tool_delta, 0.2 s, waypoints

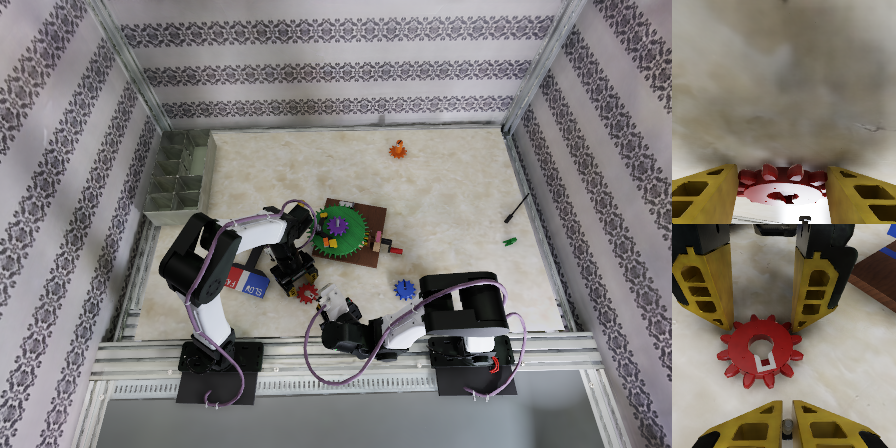R -37 931 302, -52 49 70, 79 -3 61, 4. L -98 944 352, 24 92 -31, 79 0 62, 43. Camera 957, -1 87 50, 100 1 0

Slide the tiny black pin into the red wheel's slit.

R521486520505500502496 L500501499499501500493
